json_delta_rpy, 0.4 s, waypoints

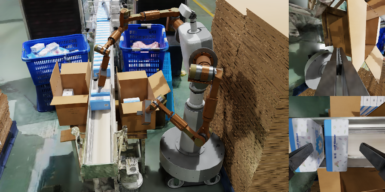R 606 -17 459, 28 -6 -96, 0 -100 6, 84. L 317 145 312, 17 -65 -74, -11 -76 64, 0. Camera 458 1622 1490, -9 -82 -56, -99 10 0

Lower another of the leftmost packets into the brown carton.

{"right": {"position": {"x": -5.7, "y": -1.1, "z": -24.6}, "rotation": {"roll": 0.0, "pitch": -0.1, "yaw": 0.2}, "grip": 1.00}, "left": {"position": {"x": -4.0, "y": 1.5, "z": -3.5}, "rotation": {"roll": 0.1, "pitch": -0.1, "yaw": -0.1}}}
